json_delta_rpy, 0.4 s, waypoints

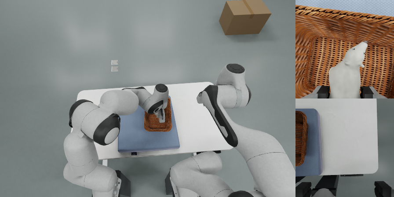R 310 -396 338, 0 0 -100, -1 -100 0, 77. L 402 -120 92, -2 0 -100, 100 5 -2, 38. Camera -126 -34 1127, 53 -1 -85, -5 -100 -2

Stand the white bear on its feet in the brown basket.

{"right": {"position": {"x": -0.1, "y": 0.0, "z": 0.0}, "grip": 1.00}, "left": {"position": {"x": 13.8, "y": -4.9, "z": -37.5}, "rotation": {"roll": -0.1, "pitch": -1.4, "yaw": 1.1}, "grip": 0.43}}
